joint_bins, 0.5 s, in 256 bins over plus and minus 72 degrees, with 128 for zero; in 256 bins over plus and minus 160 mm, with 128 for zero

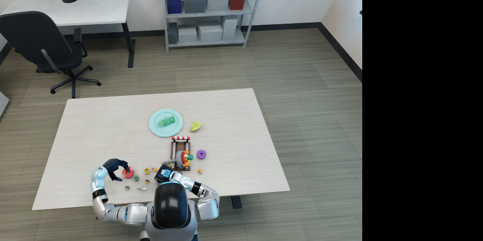R joints -33 -22 54 -9 -60 3 21, 214 53 63, -39 19 -90, 33 94 6, 21, tips -54 68 112, -50 95 119, -62 49 36. L joints -17 55 9 28 -2 -34 -51, 240 262 147, -34 -47 -81, 82 -57 -1, 47, tips 4 53 125, 5 109 132, 42 42 54. Camera -154 -32 1215, 56 -3 -83, -7 -100 -1

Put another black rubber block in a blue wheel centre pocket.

129 128 129 132 126 127 123 10 128 128 128 128 128 128 128 128 128 128 128 128 128 128 128 128 138 128 128 128 128 128 128 128 128 128
